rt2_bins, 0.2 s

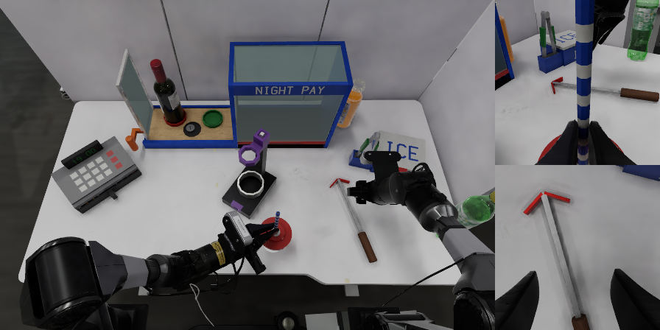R 308 -302 119, 34 1 -94, 0 -100 -1, 52. L 201 -52 149, 47 -85 -25, -87 -49 0, 8. Camera -4 -9 855, 47 2 -88, 2 -100 -1

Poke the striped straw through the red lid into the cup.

0 128 128 128 128 128 128 122 128 128 128 128 128 128 246
